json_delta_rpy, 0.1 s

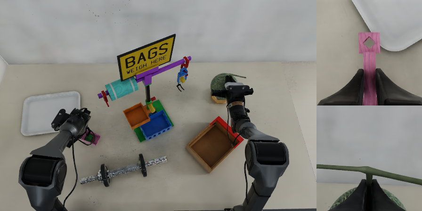R 534 -315 172, 99 1 -15, 1 -100 0, 5. L 349 325 64, 12 31 -94, 92 -39 -1, 14. Camera -2 -7 1046, 43 -1 -90, -2 -100 0

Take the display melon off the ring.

{"right": {"position": {"x": 0.3, "y": 0.2, "z": 0.2}, "rotation": {"roll": 0.0, "pitch": 0.0, "yaw": 0.3}, "grip": 0.00}, "left": {"position": {"x": -4.2, "y": -3.4, "z": -2.5}, "rotation": {"roll": 0.2, "pitch": -0.4, "yaw": 1.2}, "grip": 0.00}}
